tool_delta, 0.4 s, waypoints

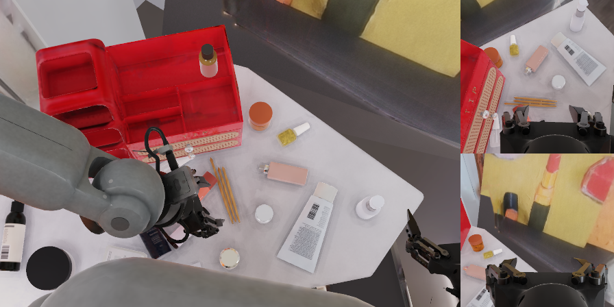R 333 867 139, -6 56 82, 100 -2 8, 89. L -28 936 162, 38 91 16, 37 1 -93, 68. Camera 1107, 0 97 26, 100 0 0

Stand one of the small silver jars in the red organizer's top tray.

L444586567490492521501
